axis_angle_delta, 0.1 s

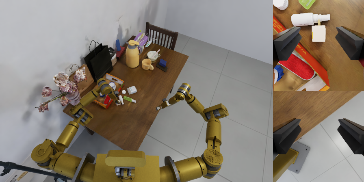R 496 -245 135, 25 18 -95, 42 -91 -6, 64. L 593 147 93, 19 -21 -96, -93 -36 -10, 61. Camera -124 -40 1334, 55 1 -83, 3 -100 1

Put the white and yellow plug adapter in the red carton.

right position: 0.0 0.0 0.0; gripper: 6.4
left position: 0.0 0.0 0.1; rotation: -0.52 -0.52 0.68 0.2; gripper: 6.2
